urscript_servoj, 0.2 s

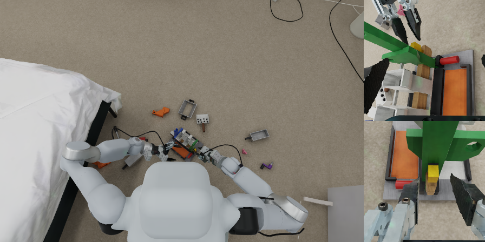R joints -63 41 -15 98 24 -14 -10, 344 -111 108, 44 56 -70, 78 -62 0, 36. L joints 4 -47 85 -80 13 -34 -6, 316 5 145, -3 -88 -48, -66 38 -65, 101. Camera 43 -14 1495, 34 0 -94, 1 -100 0
servoj([-1.0914, 0.7100, -0.2547, 1.7106, 0.4165, -0.2397, -0.1797]) # right
rq_move(163) # right
servoj([0.0615, -0.8217, 1.4869, -1.3943, 0.2225, -0.5971, -0.1088]) # left
rq_move(1) # left

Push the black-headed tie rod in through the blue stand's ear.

servoj([-1.1274, 0.6587, -0.2347, 1.7650, 0.4361, -0.2360, -0.1698]) # right
rq_move(150) # right
servoj([0.0212, -0.7864, 1.4998, -1.4162, 0.2238, -0.5789, -0.0594]) # left
rq_move(0) # left
